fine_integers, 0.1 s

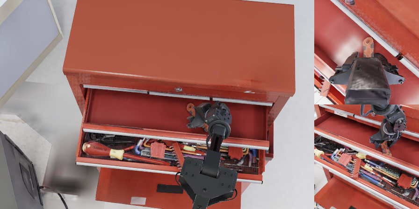R 343 -29 173, 34 28 -90, 63 -78 -1, 35. Camera -112 57 1305, 39 2 -92, 6 -100 0
34284,-2901,17332,-27530,-9682,-6279,3468

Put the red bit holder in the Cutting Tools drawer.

32711,-2538,20964,-27684,-9837,-6498,3758
